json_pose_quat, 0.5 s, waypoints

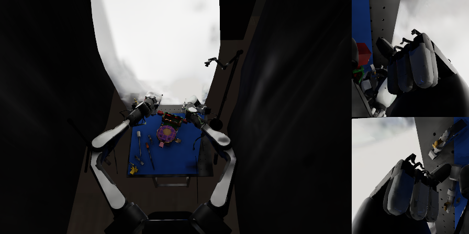R 631 -148 22, 0 18 -98, -100 -1 0, 11, tips 47 92 64, 49 54 69, 27 75 4, 40 74 -11, 54 71 -26. L 603 105 95, -15 -41 -90, 95 -30 -2, 31, tips 29 -104 72, 28 -49 74, 13 -73 13, 26 -76 -3, 41 -77 -15. Camera -139 -24 1206, 53 0 -85, 0 -100 0
{"right": {"position": [0.631, -0.148, 0.022], "rotation": [0.064, -0.707, 0.701, 0.066], "gripper": 0.011, "thumb": [0.047, 0.092, 0.064], "index": [0.049, 0.054, 0.069], "middle": [0.027, 0.075, 0.004], "ring": [0.040, 0.074, -0.011], "little": [0.054, 0.071, -0.026]}, "left": {"position": [0.603, 0.105, 0.095], "rotation": [0.124, 0.786, 0.577, -0.185], "gripper": 0.031, "thumb": [0.029, -0.104, 0.072], "index": [0.028, -0.049, 0.074], "middle": [0.013, -0.073, 0.013], "ring": [0.026, -0.076, -0.003], "little": [0.041, -0.077, -0.015]}}

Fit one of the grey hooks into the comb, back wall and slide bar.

{"right": {"position": [0.633, -0.149, 0.041], "rotation": [0.066, -0.706, 0.702, 0.067], "gripper": 0.000}, "left": {"position": [0.603, 0.104, 0.095], "rotation": [0.122, 0.785, 0.578, -0.188], "gripper": 0.036, "index": [0.028, -0.050, 0.074]}}
